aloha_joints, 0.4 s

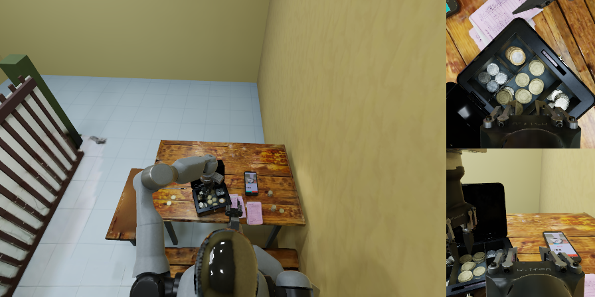R joints -58 66 -25 118 36 -21 64, 501 -56 122, 95 -1 -30, -1 -100 0, 39. L joints 139 77 -68 -71 -46 11 56, 555 92 70, 0 0 -100, -89 46 0, 34. Camera -117 16 1252, 66 0 -75, 3 -100 3
[2.419, 1.348, -1.188, -1.246, -0.805, 0.194, 0.984, 0.33, -1.019, 1.158, -0.439, 2.056, 0.633, -0.369, 1.122, 0.39]

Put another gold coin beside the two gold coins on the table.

[2.464, 1.336, -1.235, -1.227, -0.756, 0.219, 0.994, 0.33, -1.019, 1.158, -0.439, 2.056, 0.633, -0.369, 1.122, 0.39]
